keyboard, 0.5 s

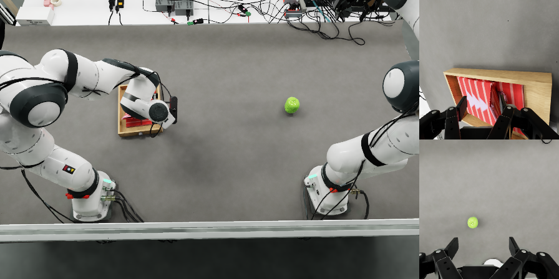R 537 728 809, 0 99 -10, 100 -1 -7, 88. L -265 1099 634, -25 82 51, -3 52 -85, 60. Camera 1187, 1 92 39, 100 -1 0

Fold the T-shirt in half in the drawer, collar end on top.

L> a45 r73 w14 k11 q2 l6 x1
